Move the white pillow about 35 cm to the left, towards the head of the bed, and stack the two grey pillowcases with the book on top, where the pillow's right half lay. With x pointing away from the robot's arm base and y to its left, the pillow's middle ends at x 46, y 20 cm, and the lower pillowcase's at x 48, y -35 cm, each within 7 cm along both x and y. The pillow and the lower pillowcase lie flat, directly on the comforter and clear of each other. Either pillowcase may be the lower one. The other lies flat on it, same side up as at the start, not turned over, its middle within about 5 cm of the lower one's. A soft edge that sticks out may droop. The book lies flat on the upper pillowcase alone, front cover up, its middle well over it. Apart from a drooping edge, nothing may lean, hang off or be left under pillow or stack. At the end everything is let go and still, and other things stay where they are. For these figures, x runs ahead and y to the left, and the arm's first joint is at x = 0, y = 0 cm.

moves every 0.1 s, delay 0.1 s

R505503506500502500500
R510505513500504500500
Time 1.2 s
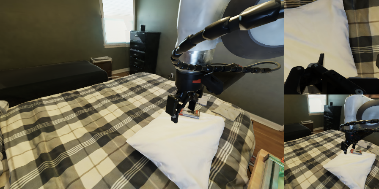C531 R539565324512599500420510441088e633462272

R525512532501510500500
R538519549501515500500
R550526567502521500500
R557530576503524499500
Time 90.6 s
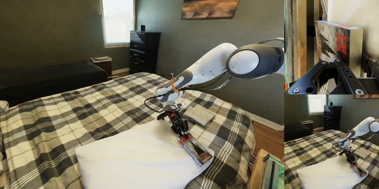C531 R574642361536551422465585540034e598521347

R505503494503500500466
R504503495503500500466
R504503495503500500490
R504503495503500500490
R504503495503500500490
R504503495503500500490
R504508495503500500490
R504504495
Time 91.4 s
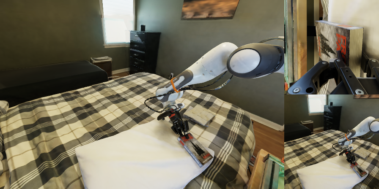C531 R574641360535552422464584540034e598520347

R503490497
R501476500
R500462502
R499450504
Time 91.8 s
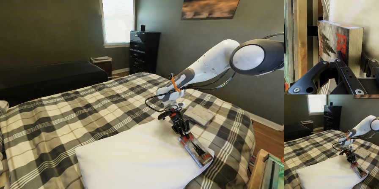C531 R574638360535553423464583542031e599515346

R498441504500500499469
R498435504500500499472
R500449501499500498474
R501465497498500498475
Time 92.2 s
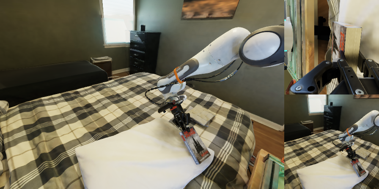C531 R573626363535555424463582543024e600509343

R503480494497500498476
R504488492497500497476
R500500500500500500476
R500500500
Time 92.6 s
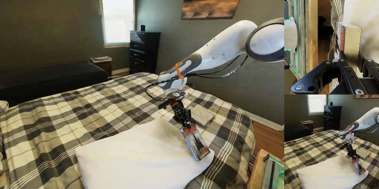C531 R573622363535556425463582544024e601505342

hold
R501497499
R501495499
R501494499
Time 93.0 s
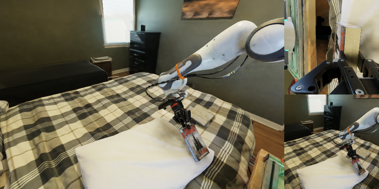C531 R573623363534557426462581545024e601505342

R501494500
R501494500
R501494500
R501494500
R501494500
R501494500
R501494500
R501494499
R501495499
R501496499
R501497499
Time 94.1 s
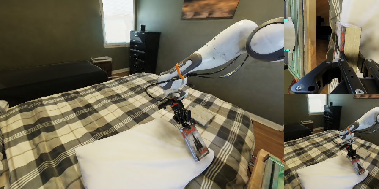C531 R573622363534558426462581545024e601505342

R501497498
R501497498
R501498499
hold
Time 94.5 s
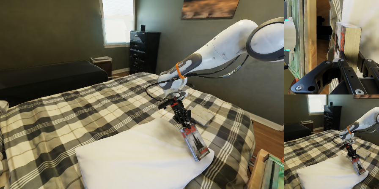C531 R573622363534557426462581545024e601505342

hold
R504498505499496498490
R509498511499492497490
R520497529499480494490
R529499545500470491490
R536502560500460489490
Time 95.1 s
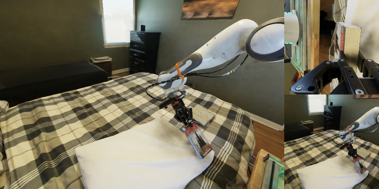C531 R577620366543556429460582540024e600505342

R538505568500455487490
R540506573499452485490
R541504575499451484490
R541502576499451483490
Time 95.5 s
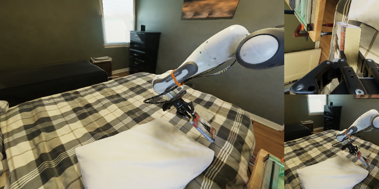C531 R592619387578548459456588520024e594511341

R541500577500451484490
R541501577500450486490
R542501574499449486490
R538504563498453487490
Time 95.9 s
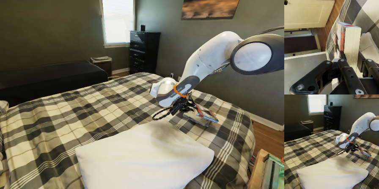C531 R605619410594534502466594502024e591513339

R534506552498458489490
R524516534498471493490
R515524522498482496490
R506529513499490499490
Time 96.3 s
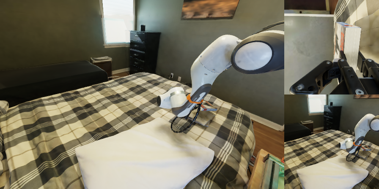C531 R616623422592526529476596490024e591512339

R499533511500493499490
R496530510501494500490
R494526511502494500490
R493520513503495500490
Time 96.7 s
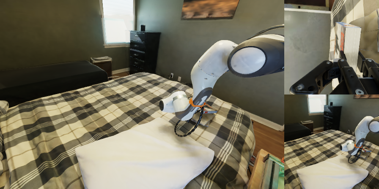C531 R618629422591527531476596487024e591514340

R493516513503495500490
R492514514503495500514
R492513513503495500500
R493512513503496500516
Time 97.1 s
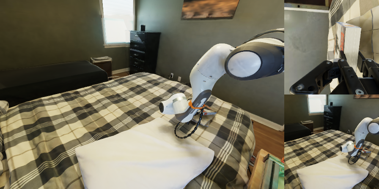C531 R618632422591527531476596487031e590516340

R493513512503496500509
R492512511503496500506
R492512511503496500505
R491511510503496500505
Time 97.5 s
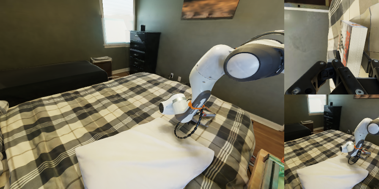C531 R618633422591526531476596487042e590517341

R489510509503496500500
R483509506503496500500
R478508504503496500500
R472506501503496500500
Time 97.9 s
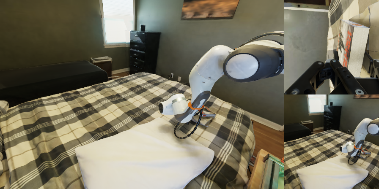C531 R617633423591526532476596488044e590518341

R469505498502497500500
R469491496502498500500
R470477495
R473460495500499504506
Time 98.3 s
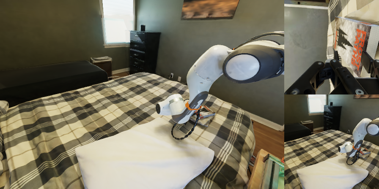C531 R610631422590526534477597489044e588515338

R477446495497499510506
R483435495491499522523
R488429493486499534518
R492432493483498541530
